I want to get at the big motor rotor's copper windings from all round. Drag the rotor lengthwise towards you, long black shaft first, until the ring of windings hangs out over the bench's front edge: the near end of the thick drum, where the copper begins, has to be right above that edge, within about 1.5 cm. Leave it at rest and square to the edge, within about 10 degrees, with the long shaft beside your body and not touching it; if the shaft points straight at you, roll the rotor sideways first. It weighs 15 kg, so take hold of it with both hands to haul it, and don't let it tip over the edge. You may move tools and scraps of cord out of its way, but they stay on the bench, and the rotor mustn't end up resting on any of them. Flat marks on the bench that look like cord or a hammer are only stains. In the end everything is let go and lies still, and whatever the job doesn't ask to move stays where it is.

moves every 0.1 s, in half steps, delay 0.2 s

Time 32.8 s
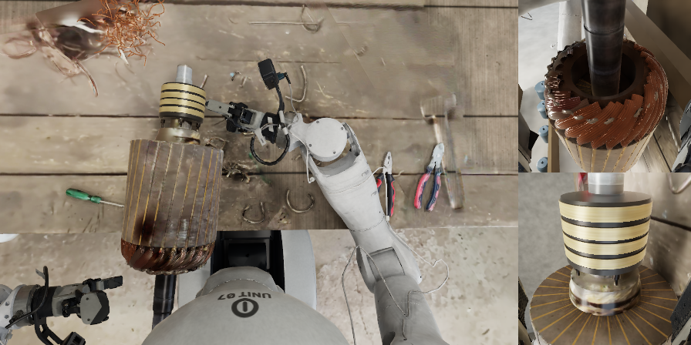C587 R481663288409525532526597498119e577662201 L434663190598522505478598503119e385597128

done
